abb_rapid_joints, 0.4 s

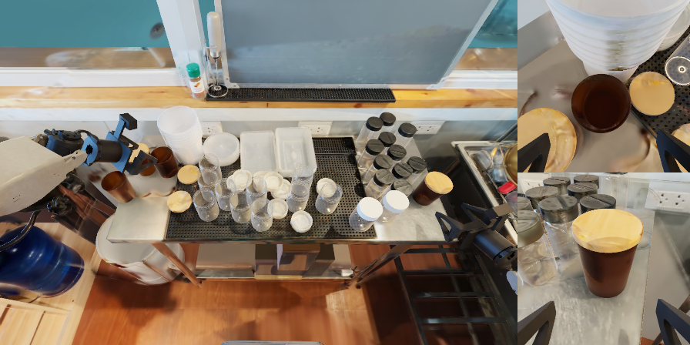R joints 32 -42 -13 99 -38 -1 20, 477 -478 68, 91 28 -31, 30 -96 1, 82. L joints 44 74 -65 -92 58 25 23, 621 400 139, 52 -43 -74, -64 -77 -1, 86. Torso joints -117. Base. Head 0 55. Camera 158 60 721, 57 1 -82, 1 -100 0
T_ROB_R: MoveAbsJ [31.8,-42.0,-13.5,99.1,-37.7,-0.9,20.1], vmax, fine, tool0;
T_ROB_R: g_MoveTo 82.3;
T_ROB_L: MoveAbsJ [43.9,73.8,-64.9,-91.9,58.4,25.2,23.0], vmax, fine, tool0;
T_ROB_L: g_MoveTo 85.8;
Set_torso [-117.1];
Set_base [0.0,0.0,0.0];
Set_head [0.0,55.3];

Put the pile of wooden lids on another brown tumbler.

T_ROB_R: g_MoveTo 83.8;
T_ROB_L: MoveAbsJ [38.3,75.0,-63.8,-100.8,69.3,23.0,4.1], vmax, fine, tool0;
T_ROB_L: g_MoveTo 86.3;
Set_base [-0.3,0.2,0.0];
